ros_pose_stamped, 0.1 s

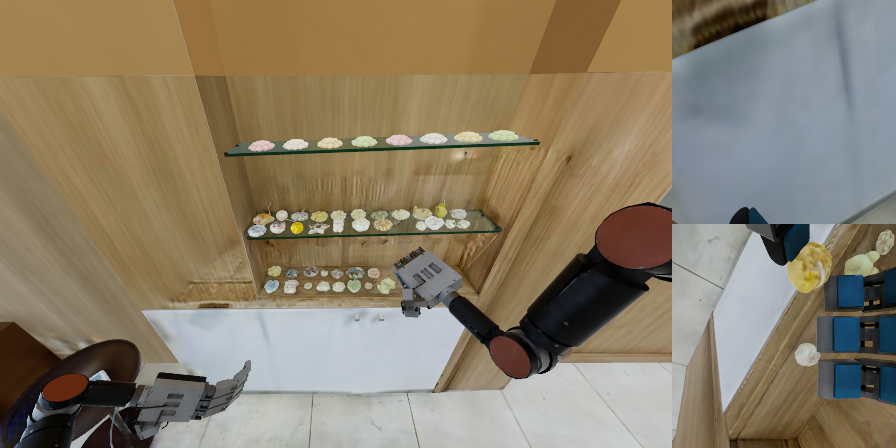R 577 -214 150, 18 -30 -94, -96 14 -23, 17, tips -98 -66 135, -93 -102 130, -62 -109 119, -37 -126 116. L 462 429 -75, 89 27 -37, 28 -96 -4, 145, tips -105 36 147, -157 205 127, -127 222 126, -95 235 127. Base. Camera 122 1 691, 85 1 -53, 1 -100 -1
right_pose: {position: {x: 0.5774, y: -0.2137, z: 0.1495}, orientation: {x: 0.633, y: -0.754, z: 0.174, w: 0.030}}
right_gripper: {position: 0.0171}
right_thumb: {thumb_x: -0.0985, thumb_y: -0.0662, thumb_z: 0.1354}
right_index: {index_x: -0.0932, index_y: -0.1023, index_z: 0.1300}
right_middle: {middle_x: -0.0619, middle_y: -0.1086, middle_z: 0.1187}
right_ring: {ring_x: -0.0375, ring_y: -0.1258, ring_z: 0.1162}
left_pose: {position: {x: 0.4621, y: 0.4290, z: -0.0746}, orientation: {x: -0.821, y: -0.105, z: -0.554, w: 0.094}}
left_gripper: {position: 0.1447}
left_thumb: {thumb_x: -0.1046, thumb_y: 0.0357, thumb_z: 0.1470}
left_index: {index_x: -0.1572, index_y: 0.2051, index_z: 0.1267}
left_middle: {middle_x: -0.1269, middle_y: 0.2216, middle_z: 0.1261}
left_ring: {ring_x: -0.0948, ring_y: 0.2349, ring_z: 0.1267}
base: {forward: 0.0000, left: 0.0000, turn_left: 0.000}

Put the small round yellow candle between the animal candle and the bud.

right_pose: {position: {x: 0.6042, y: -0.2185, z: 0.1293}, orientation: {x: 0.634, y: -0.753, z: 0.173, w: 0.031}}
right_gripper: {position: 0.0164}
right_thumb: {thumb_x: -0.0987, thumb_y: -0.0665, thumb_z: 0.1352}
right_index: {index_x: -0.0930, index_y: -0.1020, index_z: 0.1298}
right_middle: {middle_x: -0.0620, middle_y: -0.1089, middle_z: 0.1189}
right_ring: {ring_x: -0.0374, ring_y: -0.1257, ring_z: 0.1162}
left_pose: {position: {x: 0.4620, y: 0.4290, z: -0.0746}, orientation: {x: -0.821, y: -0.105, z: -0.554, w: 0.094}}
left_gripper: {position: 0.1445}
left_thumb: {thumb_x: -0.1046, thumb_y: 0.0356, thumb_z: 0.1470}
left_index: {index_x: -0.1570, index_y: 0.2048, index_z: 0.1269}
left_middle: {middle_x: -0.1268, middle_y: 0.2215, middle_z: 0.1262}
left_ring: {ring_x: -0.0947, ring_y: 0.2347, ring_z: 0.1268}
